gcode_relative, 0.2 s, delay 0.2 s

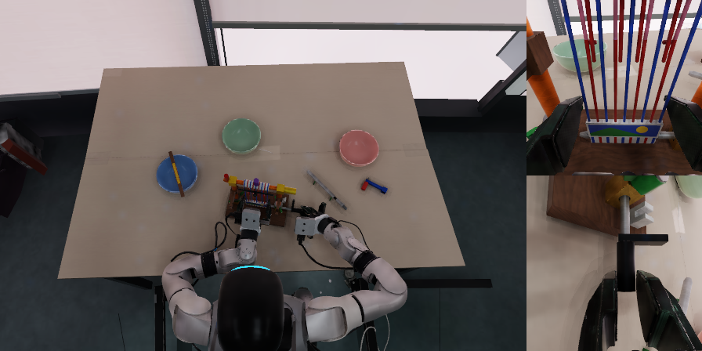R 317 -137 34, 61 50 -61, 76 -14 64, 14. L 335 7 92, 97 -19 -15, -19 -98 -1, 68. Camera -1 -8 1077, 39 -1 -92, -1 -100 0

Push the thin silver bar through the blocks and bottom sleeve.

T1 G91 G1 X0.8 Y6.0 Z-0.6 A0.3 B0.8 C0.1 S0.0
T2 G91 G1 X-0.1 Y-0.5 Z0.0 A0.0 B0.0 C0.0 S69.6
